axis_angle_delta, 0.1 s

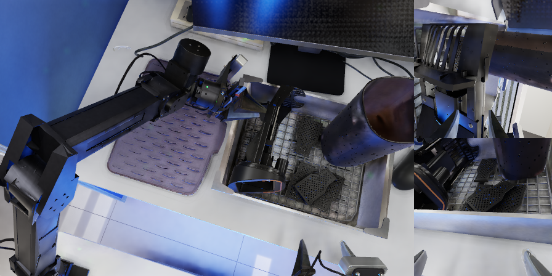R 213 -223 87, 86 33 -40, 25 -93 -25, 88. L 442 -23 121, 8 -93 -35, 8 -34 94, 28. Camera 165 -1 771, 28 9 -96, 29 -96 -1

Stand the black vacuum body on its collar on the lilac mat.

left position: 0.7 -1.4 -0.5; rotation: 0.09 -0.32 0.94 1.6; gripper: 2.8
